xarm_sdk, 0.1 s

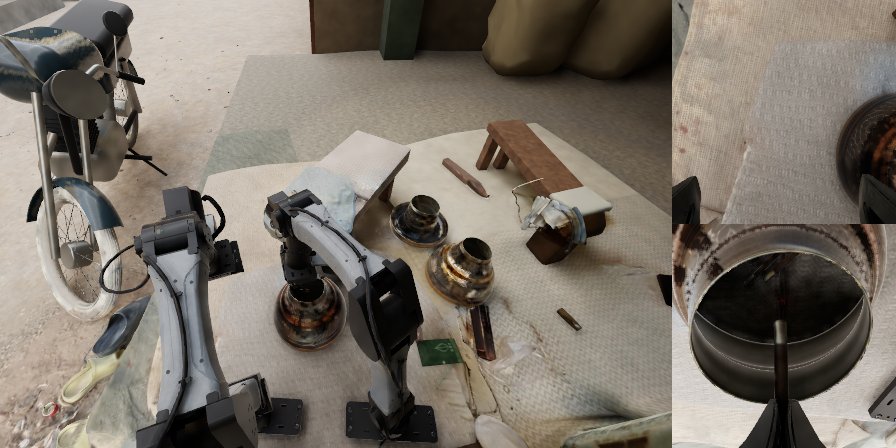R 251 82 177, -7 13 -99, -95 -32 3, 6. L 220 247 266, 37 20 -91, 40 -91 -3, 79. Camera -120 -28 802, 67 3 -74, 5 -100 1
right.set_servo_cartesian([250.6, 81.6, 176.6, 178.4, 8.3, -71.3])
right.set_gripper_position(54)
left.set_servo_cartesian([219.7, 247.5, 265.7, -178.1, -24.8, 23.1])
left.set_gripper_position(686)

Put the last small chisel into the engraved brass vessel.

right.set_servo_cartesian([257.4, 57.8, 150.2, 179.7, 5.3, -70.7])
right.set_gripper_position(3)
left.set_servo_cartesian([219.6, 247.5, 265.7, -178.0, -24.7, 23.0])
left.set_gripper_position(690)
